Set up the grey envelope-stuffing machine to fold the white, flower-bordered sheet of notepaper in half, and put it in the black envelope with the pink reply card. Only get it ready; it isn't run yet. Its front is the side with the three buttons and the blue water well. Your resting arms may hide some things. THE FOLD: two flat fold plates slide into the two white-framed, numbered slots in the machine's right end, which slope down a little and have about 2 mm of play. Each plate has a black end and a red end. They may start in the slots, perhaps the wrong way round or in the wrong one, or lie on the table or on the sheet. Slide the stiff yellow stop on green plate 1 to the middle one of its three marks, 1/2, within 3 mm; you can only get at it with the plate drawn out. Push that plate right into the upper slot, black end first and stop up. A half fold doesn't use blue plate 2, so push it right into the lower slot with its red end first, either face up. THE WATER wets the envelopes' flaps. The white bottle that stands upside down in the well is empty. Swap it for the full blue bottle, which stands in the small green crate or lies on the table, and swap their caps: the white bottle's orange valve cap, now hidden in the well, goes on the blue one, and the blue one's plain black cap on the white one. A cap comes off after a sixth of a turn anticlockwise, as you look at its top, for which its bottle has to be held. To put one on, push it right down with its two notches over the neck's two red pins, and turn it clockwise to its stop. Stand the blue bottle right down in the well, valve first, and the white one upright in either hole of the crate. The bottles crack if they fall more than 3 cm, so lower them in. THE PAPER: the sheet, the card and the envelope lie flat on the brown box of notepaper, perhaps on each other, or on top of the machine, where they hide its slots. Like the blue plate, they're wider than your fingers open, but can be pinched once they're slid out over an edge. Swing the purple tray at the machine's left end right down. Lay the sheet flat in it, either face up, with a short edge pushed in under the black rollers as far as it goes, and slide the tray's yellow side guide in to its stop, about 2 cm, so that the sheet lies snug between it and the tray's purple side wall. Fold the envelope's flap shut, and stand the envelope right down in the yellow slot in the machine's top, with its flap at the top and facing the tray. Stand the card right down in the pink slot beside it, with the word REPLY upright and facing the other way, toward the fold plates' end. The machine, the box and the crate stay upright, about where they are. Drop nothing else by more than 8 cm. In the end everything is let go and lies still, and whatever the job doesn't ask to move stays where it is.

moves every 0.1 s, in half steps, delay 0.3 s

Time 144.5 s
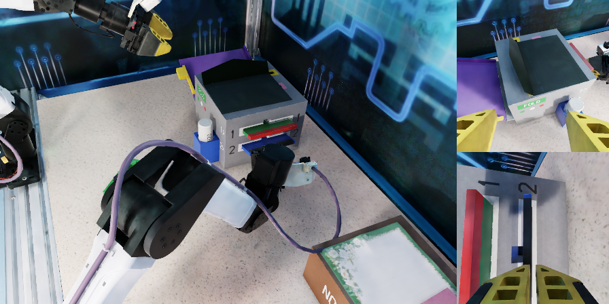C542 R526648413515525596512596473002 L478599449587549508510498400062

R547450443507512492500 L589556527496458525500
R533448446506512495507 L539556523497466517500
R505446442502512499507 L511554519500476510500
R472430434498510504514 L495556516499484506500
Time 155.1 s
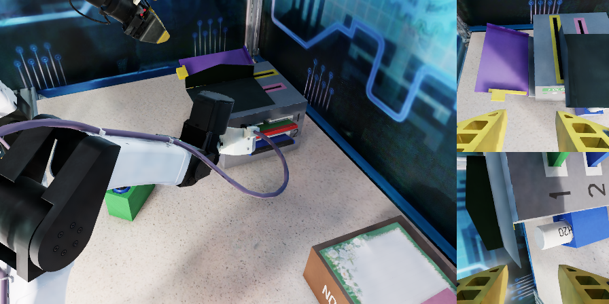C542 R493627411501541591499591459040 L468597456572564528536500407039

R497500512
R492500523500502500500
R495500531
R495500541
R503500548
R509508550
R513526548495506504500
R511540546492506506500
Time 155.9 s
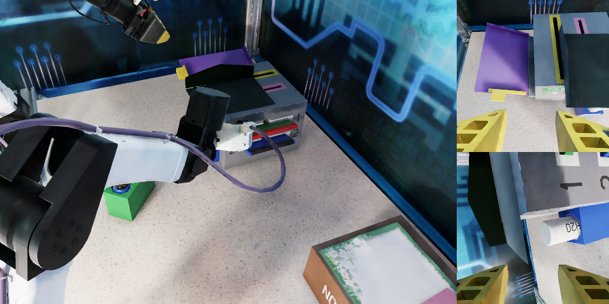C542 R490623414500539592502592461040 L468597456572564528536500407039

R509544536491506504500
R507540527491506504500
R507536520494506505500
R510532520494506505500
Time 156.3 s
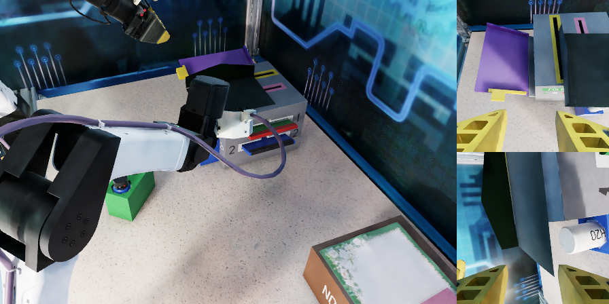C542 R491622419500538593502593462040 L468597456572564528536500407039

R510532520494506505460
R510532520494506505460
R506530515494506505482
R502534506494504505500
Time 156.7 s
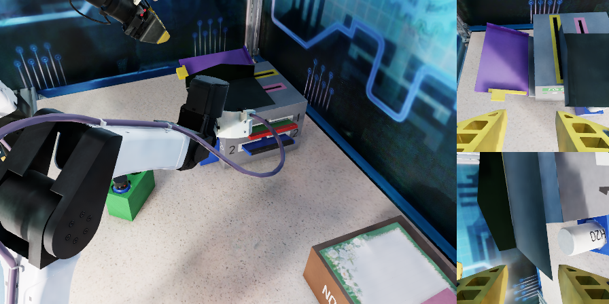C542 R491623419500538592502592462018 L468597456572564528536500407039

R500536500492504506500
R500536497492502506500
R498506494489502505496
R497476492489502505496
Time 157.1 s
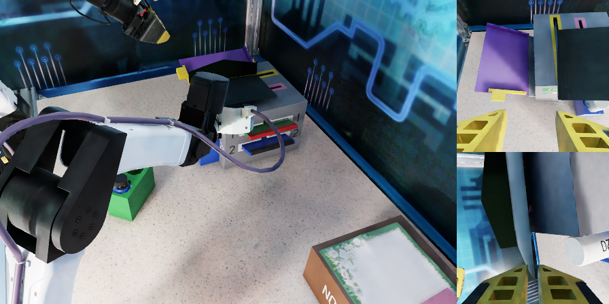C542 R492622422502536593502593464005 L468597456571564528536500407039

R497446490489502505496
R496420488492500506496
R495396486
R494376485
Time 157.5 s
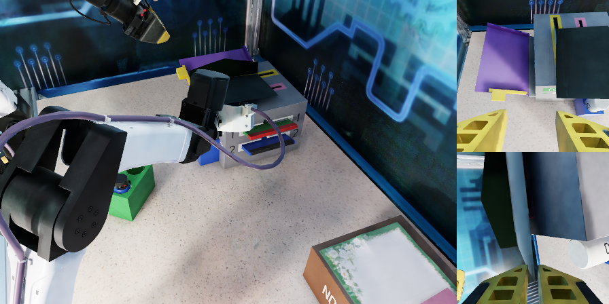C542 R493621423502539592501592461005 L468597456571564528536500407039

R493362483
R491354482506498495496
R478360457512492476497
R463366433515486457497
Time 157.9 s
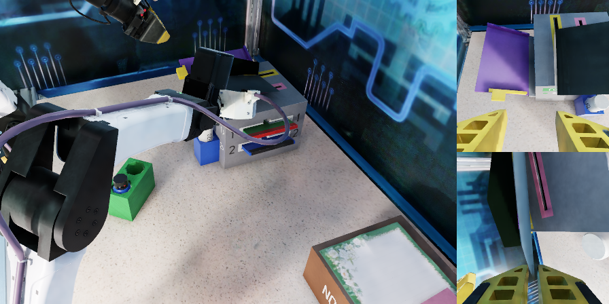C542 R493613424501544590497590456004 L468597456571564528536500407039

R446362399518476423498
R436344378523466396498
R441342379527460371498
R455348384531458356498
